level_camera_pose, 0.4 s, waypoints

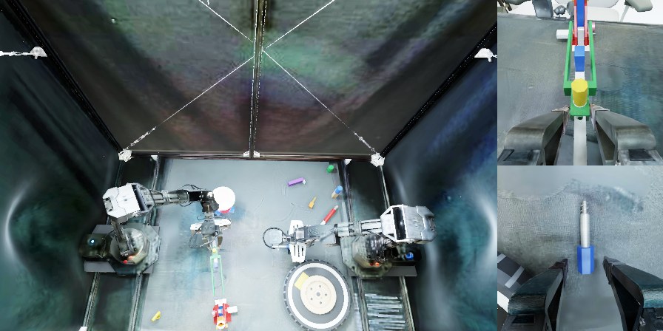R 192 1201 228, -18 98 1, 4 0 100, 36. L -109 1160 209, 12 59 -80, -99 1 -15, 19. Camera 1238, 2 90 44, 100 -2 0
R548800307482598501504500600036 L473790302512559420401501485019

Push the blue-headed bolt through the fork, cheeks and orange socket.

R549806307484599501505500600036 L473790302513559420401501485000
